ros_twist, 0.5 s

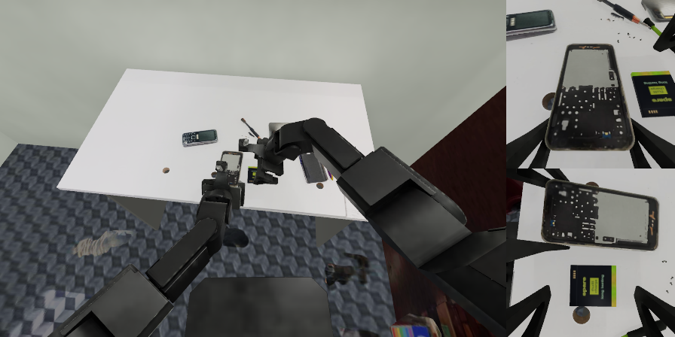R 557 11 42, 2 47 -88, 100 -5 0, 86. L 523 102 17, 78 -8 -62, -10 -99 0, 72. Base. Camera 220 27 632, 50 0 -87, 0 -100 0

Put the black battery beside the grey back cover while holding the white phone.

right_twist: {linear: {x: 0.000, y: 0.003, z: -0.034}, angular: {x: -0.02, y: 0.00, z: 0.00}}
right_gripper: {position: 0.078}
left_twist: {linear: {x: -0.001, y: 0.002, z: -0.001}, angular: {x: 0.00, y: 0.00, z: 0.00}}
left_gripper: {position: 0.068}
cmd_vel: {linear: {x: 0.000, y: 0.000}, angular: {z: 0.000}}
